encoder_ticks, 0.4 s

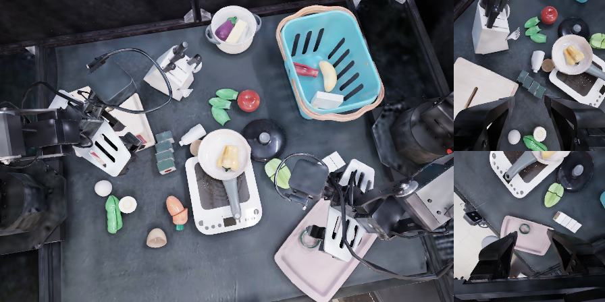R joints 27 -9 25 -10 62 66, -127 -149 160, 5 23 -97, 82 -56 -9, 59. L joints 1 -22 33 17 59 -43, 59 162 209, 25 -35 -90, -79 -62 2, 40. Camera -124 20 702, 24 -5 -97, -17 -99 1
2350,1951,2332,1932,2754,2800,59,2061,1795,2418,2237,2720,1554,40

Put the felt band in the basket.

2391,2103,2298,2039,2751,2869,59,2108,1694,2437,2210,2789,1620,35
